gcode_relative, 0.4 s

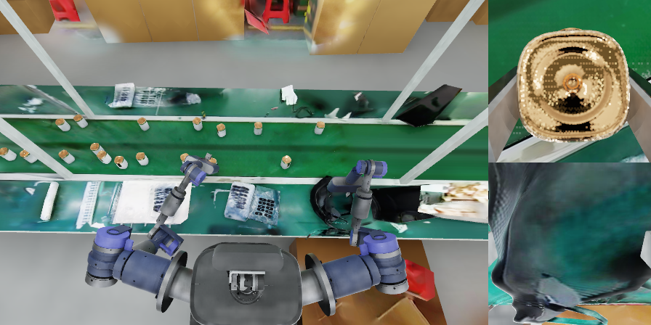R 413 -473 137, 0 -1 -100, 2 -100 1, 90. L 588 196 128, 51 -24 -83, -42 -91 0, 51. Camera -102 9 1404, 48 1 -88, 2 -100 1

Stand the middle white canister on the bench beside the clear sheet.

T2 G91 G1 X-4.1 Y-78.8 Z12.7 A-2.0 B-1.5 C-5.7 S44.4
